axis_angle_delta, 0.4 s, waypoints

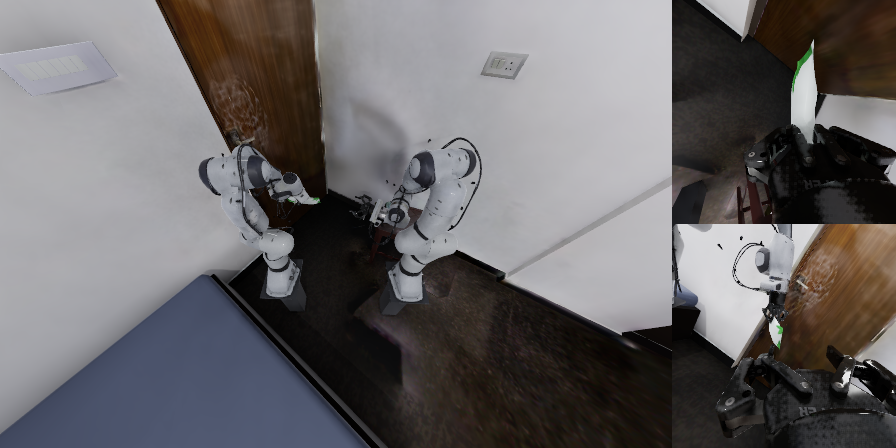R 368 -46 274, 39 92 6, 75 -36 55, 88. L 457 293 214, 46 4 -89, 89 -5 46, 19. Camera -457 5 1114, 62 4 -79, 4 -100 -2

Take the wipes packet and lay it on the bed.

right position: 0.0 0.0 0.0; rotation: 0.11 0.45 -0.89 0.1; gripper: 8.7
left position: -2.9 13.9 -2.9; rotation: 0.16 0.13 0.98 20.4; gripper: 0.0
